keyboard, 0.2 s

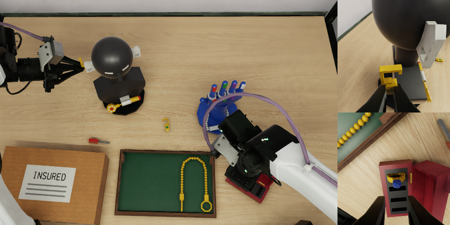R 191 790 180, 2 100 3, 62 -4 78, 24. L -233 700 436, 89 36 28, 30 -1 -95, 10. Camera 871, 1 92 40, 100 -1 0

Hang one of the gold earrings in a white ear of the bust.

R> x1 L> d4 f2 w1 x10
